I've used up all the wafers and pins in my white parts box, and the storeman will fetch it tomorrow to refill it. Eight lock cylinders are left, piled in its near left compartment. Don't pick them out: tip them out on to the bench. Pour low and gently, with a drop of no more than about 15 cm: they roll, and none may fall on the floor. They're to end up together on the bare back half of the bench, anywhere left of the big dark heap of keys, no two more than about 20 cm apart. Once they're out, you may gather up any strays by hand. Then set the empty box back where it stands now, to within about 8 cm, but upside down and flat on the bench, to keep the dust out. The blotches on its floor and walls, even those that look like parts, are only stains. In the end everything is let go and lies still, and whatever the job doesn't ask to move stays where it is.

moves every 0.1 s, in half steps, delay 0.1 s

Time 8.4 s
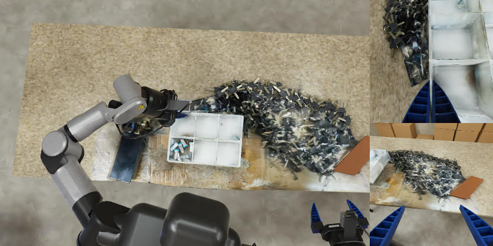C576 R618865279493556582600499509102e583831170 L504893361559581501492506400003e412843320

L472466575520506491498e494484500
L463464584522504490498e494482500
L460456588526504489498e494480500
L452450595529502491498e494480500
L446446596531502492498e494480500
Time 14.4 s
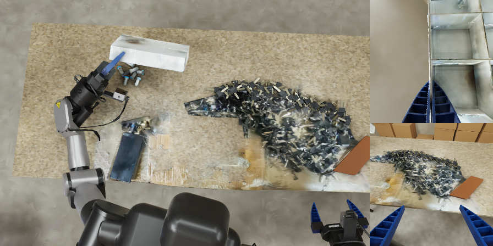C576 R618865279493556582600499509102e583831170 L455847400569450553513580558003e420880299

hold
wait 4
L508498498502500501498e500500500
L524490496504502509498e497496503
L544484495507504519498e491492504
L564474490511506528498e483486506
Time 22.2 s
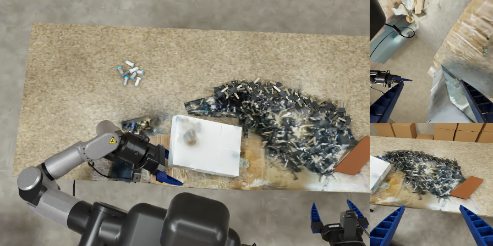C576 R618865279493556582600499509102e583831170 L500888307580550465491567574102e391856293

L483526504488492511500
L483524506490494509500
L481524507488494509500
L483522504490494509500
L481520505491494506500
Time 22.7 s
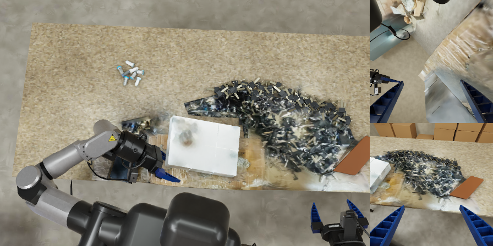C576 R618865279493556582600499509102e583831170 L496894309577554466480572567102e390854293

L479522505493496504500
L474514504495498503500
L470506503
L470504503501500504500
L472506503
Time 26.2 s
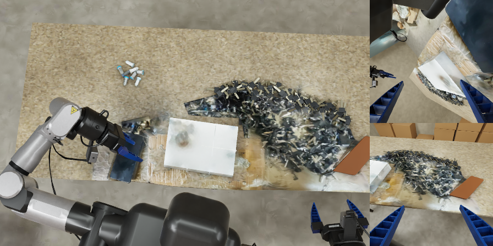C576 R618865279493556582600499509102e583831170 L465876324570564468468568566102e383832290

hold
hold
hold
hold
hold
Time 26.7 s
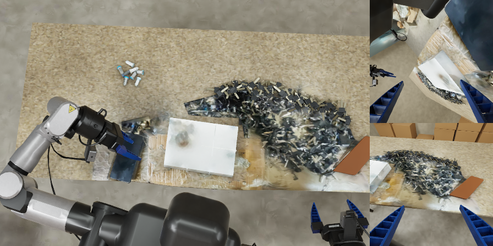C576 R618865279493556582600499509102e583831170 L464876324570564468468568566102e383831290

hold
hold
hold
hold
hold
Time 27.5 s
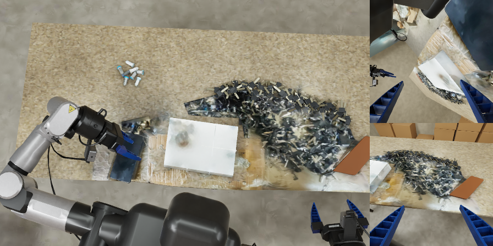C576 R618865279493556582600499509102e583831170 L464875324570564468468568566102e383831290

done
